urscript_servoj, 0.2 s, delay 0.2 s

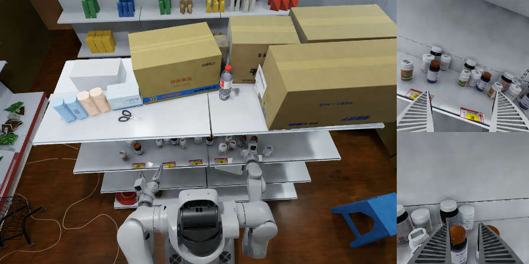R joints -75 -1 13 -142 6 -50 1, 542 -334 131, 92 -11 -38, -12 -99 0, 53. L joints 125 -17 -8 -164 -16 23 -12, 341 259 168, 93 1 -37, 13 -94 31, 119. Camera -159 4 1304, 55 -2 -84, -5 -100 -1
servoj([-1.3061, -0.0167, 0.2222, -2.4812, 0.1117, -0.8806, 0.0185]) # right
rq_move(142) # right
servoj([2.1875, -0.3023, -0.1349, -2.8546, -0.2857, 0.4097, -0.2162]) # left
rq_move(2) # left

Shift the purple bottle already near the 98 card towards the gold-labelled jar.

servoj([-1.2269, 0.0098, 0.2663, -2.5501, 0.1193, -1.0981, -0.0262]) # right
rq_move(132) # right
